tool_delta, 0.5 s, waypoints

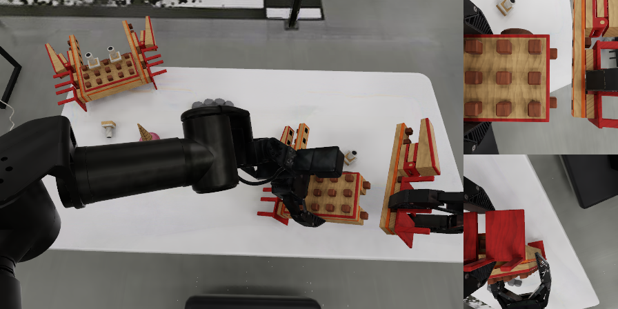R 324 525 103, -60 78 18, -69 -62 37, 65. L 213 606 142, 71 68 -20, -27 0 -96, 95. Camera 740, 0 92 39, 100 0 0

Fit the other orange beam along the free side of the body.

R495515486489503480459 L515500513499506500459
